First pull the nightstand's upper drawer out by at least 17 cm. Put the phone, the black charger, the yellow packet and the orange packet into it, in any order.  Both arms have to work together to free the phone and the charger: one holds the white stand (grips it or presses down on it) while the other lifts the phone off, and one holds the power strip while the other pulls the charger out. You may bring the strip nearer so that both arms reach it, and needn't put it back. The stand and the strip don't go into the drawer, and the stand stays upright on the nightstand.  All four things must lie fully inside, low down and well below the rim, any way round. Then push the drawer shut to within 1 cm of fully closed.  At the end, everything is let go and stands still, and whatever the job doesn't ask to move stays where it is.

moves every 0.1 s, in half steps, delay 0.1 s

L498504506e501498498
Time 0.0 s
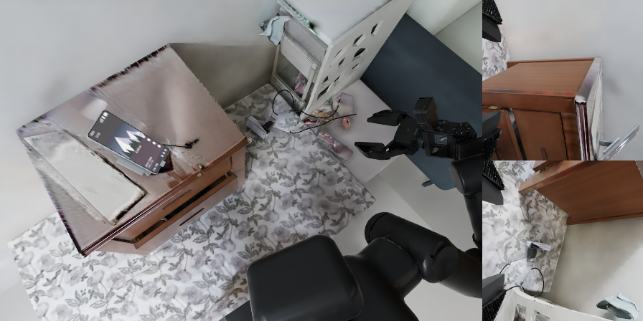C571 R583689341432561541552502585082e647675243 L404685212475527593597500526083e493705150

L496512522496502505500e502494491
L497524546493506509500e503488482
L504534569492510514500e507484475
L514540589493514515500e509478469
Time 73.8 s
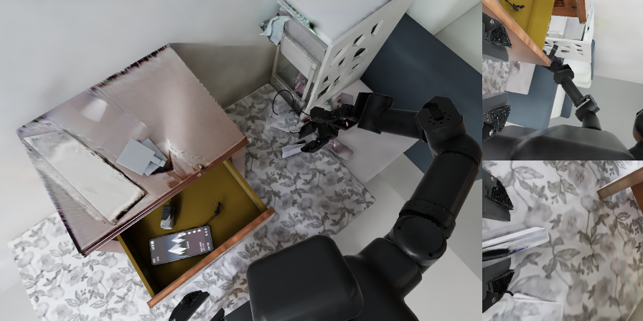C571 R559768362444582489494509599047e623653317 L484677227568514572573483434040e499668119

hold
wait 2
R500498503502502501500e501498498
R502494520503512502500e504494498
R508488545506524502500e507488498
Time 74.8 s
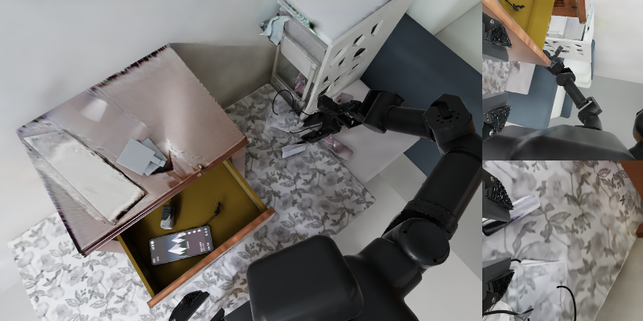C571 R563763377441580512526504596047e625649316 L484677227568514572573483434040e499668119

R587486583505566496500e520480488
R602490571502570497500e521482486
R615498554500570497500e519484485
R622508532495568494500e519488485
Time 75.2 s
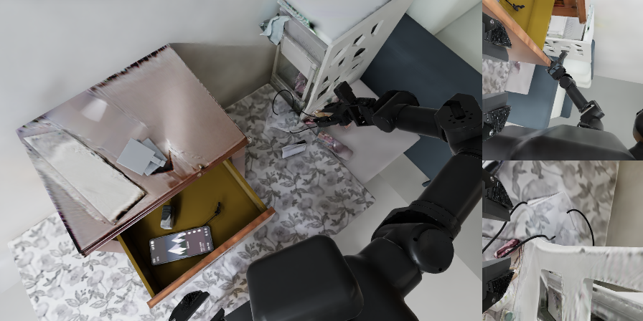C571 R582761394456579542570501572047e629645313 L484677227568514572573483434040e499668119

R623518507491566493500e521492483
R610522489489562494500e518496483
R598528472486554495500e517500485
R578528462485546496500e514502485
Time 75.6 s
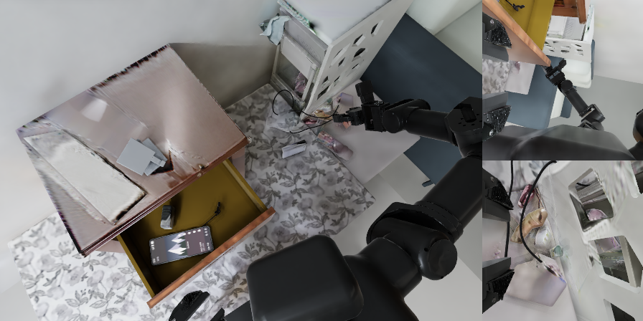C571 R606764395482584551595501531047e633644310 L484677227568514572573483434040e499668119

R561524461486536495500e511502489
R541518466490526497500e508502493
R523512480493516499500e504502495
R509506492498506499500e502502497
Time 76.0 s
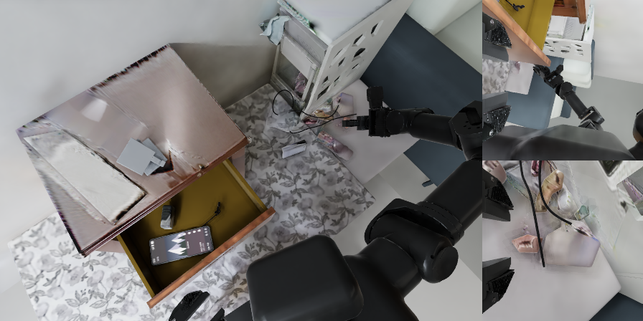C571 R618769388497589545600500506047e635644308 L484677227568514572573483434040e499668119

hold
hold
hold
hold
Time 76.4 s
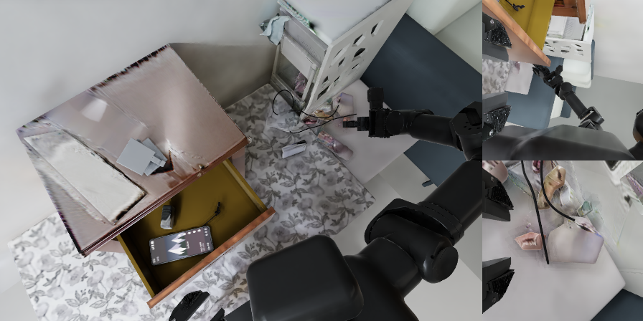C571 R618769387497589546600500506047e635644308 L484677227568514572573483434040e499668119

R505500504e498498503
R513500510500502500500e490492510
R520500520503506500500e478488521
R525502530507508498500e470488530
R524510531508508496500e459494537
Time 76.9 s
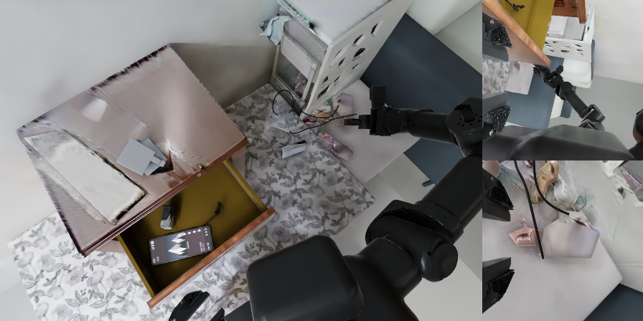C571 R621769391498588547600500502047e632643311 L484677227568514572573483434040e499668119

R518520532510506497500e449506539
R505532529510504497500e443520541
R500544520510502497500e441534537
R489554511508500499500e441546530
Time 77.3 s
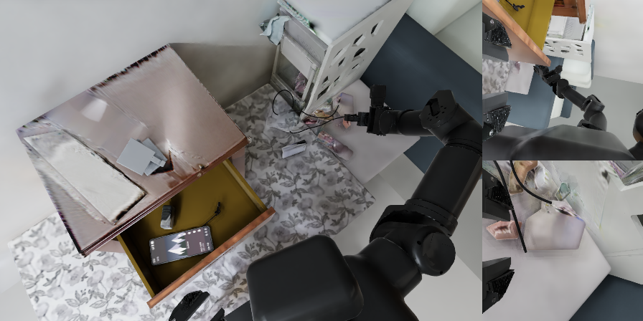C571 R622773398501584554600500497047e621645319 L484677227568514572573483434040e499668119

R487560497507500498500e446552521
R486558489506500499500e455552513
R488550486e468544505
R494532488e482530501
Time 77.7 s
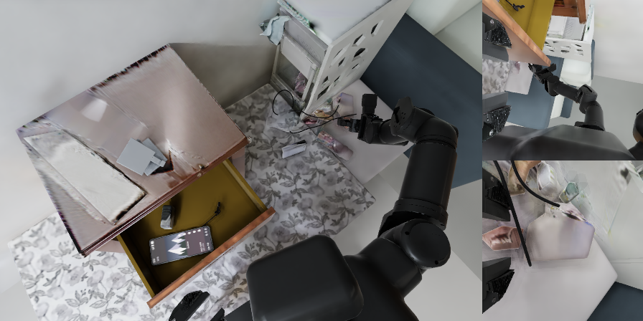C571 R619784398502581558600501496047e611654323 L484677227568514572573483434040e499668119

R498512496e492512501
hold
hold
hold
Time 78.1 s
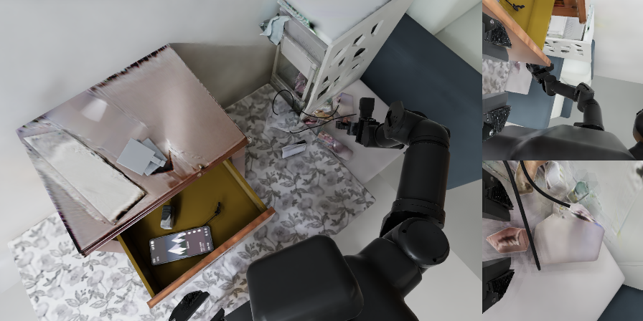C571 R618787397502581558600500497047e609657323 L484677227568514572573483434040e499668119

hold
R499500502503500500460
R499500502503500500460
R500502497500500500461
R500502497498500499478
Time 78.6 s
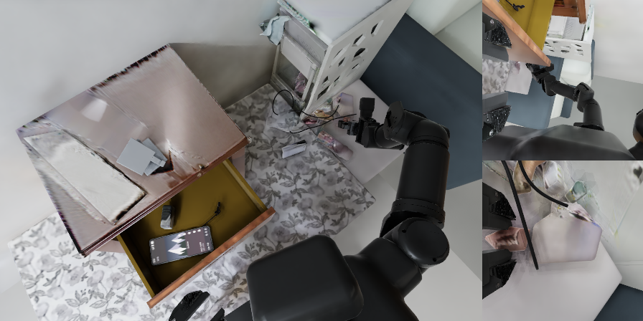C571 R619787397502581559600500497023e609657323 L484677227568514572573483434040e499668119

R500502497500500500477
R498502499500500500477
hold
hold
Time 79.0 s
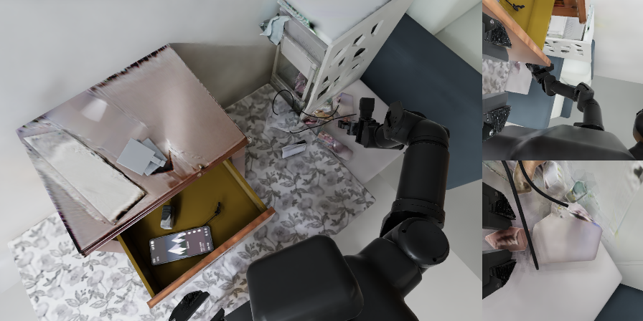C571 R619787397502581559600500497024e609657323 L484677227568514572573483434040e499668119

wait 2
R503500487e503494500
R510498457e507484501
R523496432e512474501
R528494441e510478500
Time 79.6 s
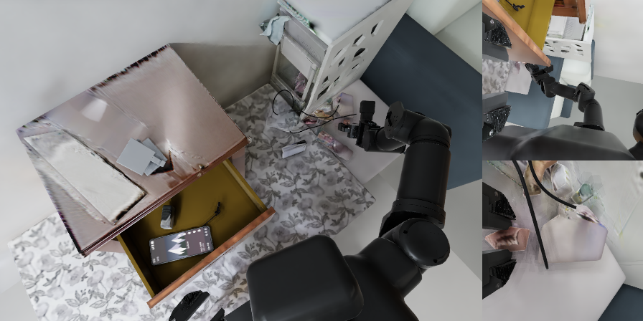C571 R619787392502581559600500497024e610656323 L484677227568514572573483434040e499668119

R516494472e506488499
R504494498
R501494508
R502494507
